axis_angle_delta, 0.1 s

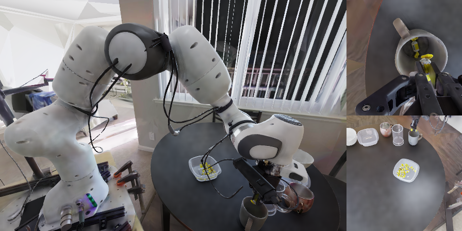R 532 -390 149, 0 1 -100, 34 94 1, 14. Camera 71 -507 663, 51 76 -41, 83 -56 -1

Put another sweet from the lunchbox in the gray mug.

position: 0.3 -0.1 -3.7; rotation: -0.23 -0.33 0.92 0.3; gripper: 0.0
